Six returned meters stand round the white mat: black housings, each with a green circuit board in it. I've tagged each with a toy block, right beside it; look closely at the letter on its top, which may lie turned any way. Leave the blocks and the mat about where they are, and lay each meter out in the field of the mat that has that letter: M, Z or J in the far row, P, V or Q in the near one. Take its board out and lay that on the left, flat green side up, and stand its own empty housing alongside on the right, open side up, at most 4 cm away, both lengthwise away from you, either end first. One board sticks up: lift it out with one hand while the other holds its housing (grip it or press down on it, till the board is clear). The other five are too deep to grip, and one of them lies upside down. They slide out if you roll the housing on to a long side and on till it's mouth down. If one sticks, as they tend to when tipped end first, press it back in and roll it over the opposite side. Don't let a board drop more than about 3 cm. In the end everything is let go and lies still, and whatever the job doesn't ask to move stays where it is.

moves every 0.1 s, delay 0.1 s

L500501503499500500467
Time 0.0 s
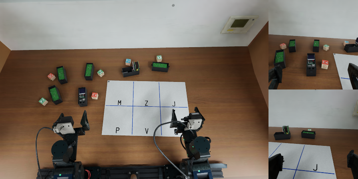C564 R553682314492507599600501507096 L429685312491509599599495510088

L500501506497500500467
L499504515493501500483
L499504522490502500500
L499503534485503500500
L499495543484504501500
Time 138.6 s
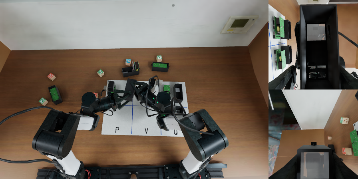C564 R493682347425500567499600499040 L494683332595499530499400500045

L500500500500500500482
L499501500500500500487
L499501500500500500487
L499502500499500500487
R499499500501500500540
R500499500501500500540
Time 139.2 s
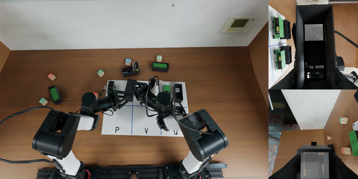C564 R493682347425500567499600499054 L494683332595499530499400500041

R504501496500500499525 L495501499
R507502493 L492502498
R520502482 L484503496500499502490
R529499472 L479504494500499505490
R536498465 L478503496502499510490
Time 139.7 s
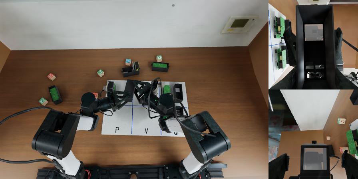C564 R500683343427501569499600498079 L491686332595503531501400505041

R536498462501497500500 L483498498508500514490
R526500468501496500500 L489496503514501519490
R516500475501495500500 L493493511518501522490
R505501484500495499500 L495490520523500528490
R500502489499496499500 L495492525525500533490
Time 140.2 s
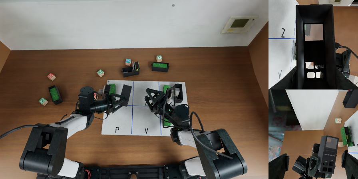C564 R511681333427499569498600500079 L486693331589534529531406513041

R497502492499497499500 L495495528526500538490
R498505494498498499500 L496498529525500541490
R498505495 L494501531523499543490
R498505495 L492503532521498545490
R498505495 L490506534518497545490
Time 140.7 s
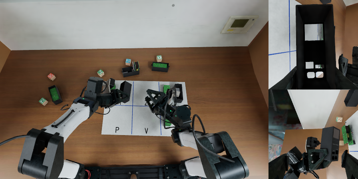C564 R511681332427498568498600501079 L487695337567565536570429498041

R498505495 L488512534515496546490
R498505495 L486516532512495546490
R498505495 L485515531512494546490
R498504496 L485516529511495541490
R498502497 L485519527510495535490
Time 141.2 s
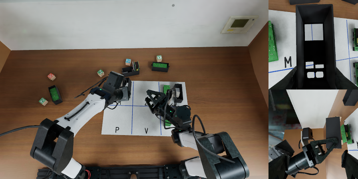C564 R511682332426500568499600499079 L487703345524586545597477492041

R498501498 L485525521508495525490
R499501498 L488528515506496517490
R499501499 L491521511505497510490
R498501499 L492520503502499507490
L493516499500499505490
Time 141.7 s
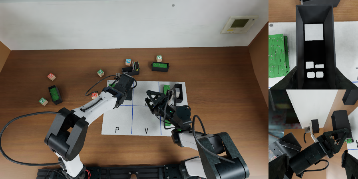C564 R511682331426500567499600499079 L485711351505585553600497495040

L495512498499500504490
L496509498499500503490
L496508498499500503490
L496508498499500503490
L497508498
L497508498
L497508498
L497508498
L497508498
L497507498
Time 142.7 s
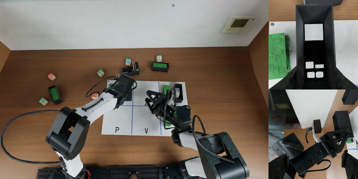C564 R511682331426500567499600499079 L484713350503585553600499496040

L498504499
L499502500
hold
hold
L499503499500499500490
L499505498499498499490
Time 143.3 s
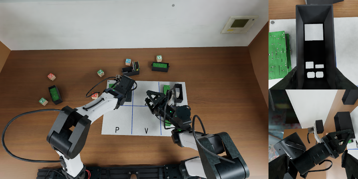C564 R511682331426500567499600499079 L483714350502585553600500495040

L498513496498496499490
L498518495498494498490
L498522494498493498490
L498521494497493499490
L499515496498494499490
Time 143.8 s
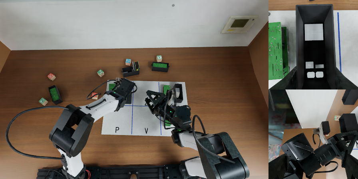C564 R511682331426500567499600499079 L483721348500587550600501499040

L499508499500496499490
L499503500501497498490
hold
L499500500500498499514
L500498500500498499514
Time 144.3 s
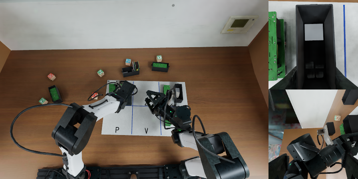C564 R511682331426500567499600499079 L482723348499587550600500501047

L500492498500498499511
L500486496
L501469492501498498500
L503450490504498496500
L503433490507497494500
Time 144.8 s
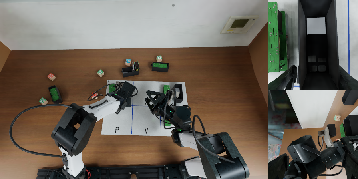C564 R511682331426500567499600499079 L482718343497588547600503500053

L501427490507496494500
L483444490505494496500
L469457493505493496500
L445473494504490497509
L424490491500488500509
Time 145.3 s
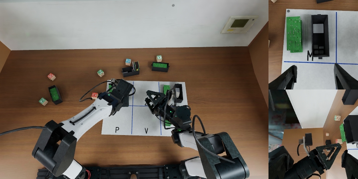C564 R511682331426500567499600499079 L470703338496586551600500508059

L416496491499488500505
L420495492499490499500
L422491493501491498500
L425489495502492498500
L425489494502493498500
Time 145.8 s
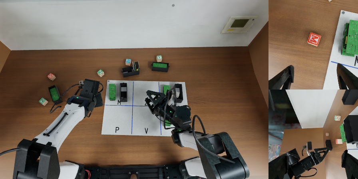C564 R511682331426500567499600499079 L434703336484587547596503529062

L426490494502494498500
L427490494502494498500
L428490494502494498500
L434492500503496498500
L438495507504497498500
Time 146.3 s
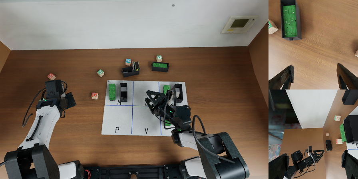C564 R511682331426500567499600499079 L404703332477588542590504543062

L453502515504499499500
L465507518504500499500
L481506518504502498500
L488502516504502498500
L493494514505501499500
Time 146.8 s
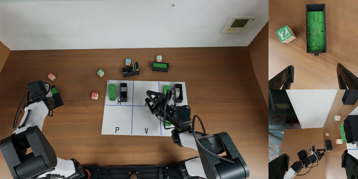C564 R511682331426500567499600499079 L392711335476589540589503545062

L493489512506500499500
L494487510506500499500
L494487509505500499500
L494488508505500499500
L494488508505500499500
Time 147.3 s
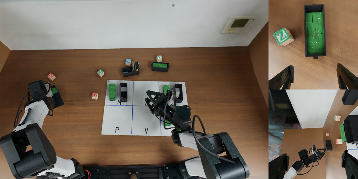C564 R511682331426500567499600499079 L392711336477588541590503544062

L494488508505500499500
L494488508504500499500
L494488508504499499500
L495489507504500499500
L497492505503500499500
L497493504503500499500
L497493504
